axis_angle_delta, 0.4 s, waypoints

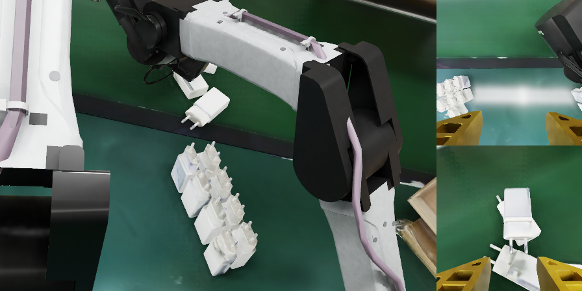R 461 73 88, 71 -36 -61, -47 -88 -3, 34. L 281 249 308, 48 0 -88, 0 -100 0, 47. Camera -173 159 704, 58 -18 -79, 6 -96 27

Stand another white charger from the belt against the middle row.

right position: 1.3 -1.1 -3.1; rotation: -0.44 0.81 -0.38 1.2; gripper: 3.4
left position: 0.0 0.0 0.0; gripper: 4.8
